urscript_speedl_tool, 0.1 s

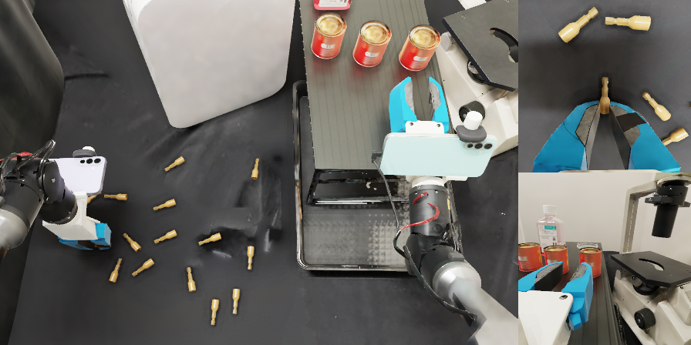R 280 664 451, 11 2 99, 99 2 -11, 27. L -295 876 228, 1 100 0, 100 -1 2, 11. Camera 886, 1 92 40, 100 -2 0

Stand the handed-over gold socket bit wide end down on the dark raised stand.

speedl(in_tool([0.018, -0.034, -0.120, 0.08, -0.45, 0.14]), a=5) # right
rq_move(206) # right
speedl(in_tool([0.000, 0.012, -0.078, -0.07, 0.04, 0.08]), a=5) # left
rq_move(255) # left
